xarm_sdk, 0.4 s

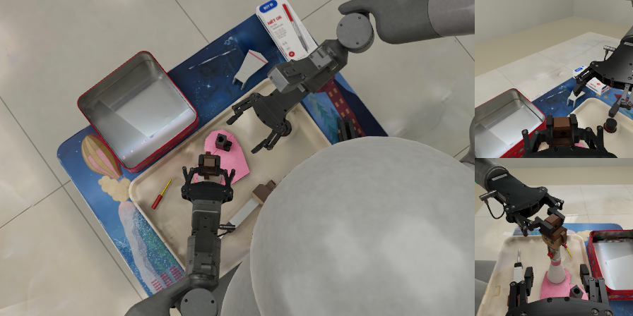R 272 -67 186, -6 94 -34, 100 7 0, 62. L 261 24 204, 76 -60 -25, -62 -78 -3, 23. Camera 107 74 1241, 13 -9 -99, -59 -81 0
right.set_servo_cartesian([271.9, -66.9, 185.7, 179.8, -69.9, 94.0])
right.set_gripper_position(753)
left.set_servo_cartesian([260.8, 23.8, 203.7, -174.2, -75.6, -44.3])
left.set_gripper_position(277)

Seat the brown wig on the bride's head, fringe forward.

right.set_servo_cartesian([271.7, -66.9, 185.5, 179.8, -69.9, 94.1])
right.set_gripper_position(763)
left.set_servo_cartesian([260.7, 24.7, 202.7, -171.6, -75.6, -46.8])
left.set_gripper_position(414)
